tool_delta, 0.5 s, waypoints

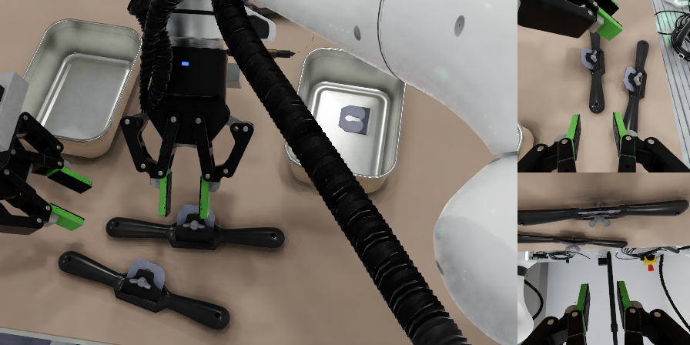R -77 648 378, -6 66 -75, 100 0 -8, 36. L -206 691 406, 70 71 -5, -7 0 -100, 44. Camera 752, 0 84 54, 100 0 0

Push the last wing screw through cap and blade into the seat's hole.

R499500500500500500499 L499498499500500499501
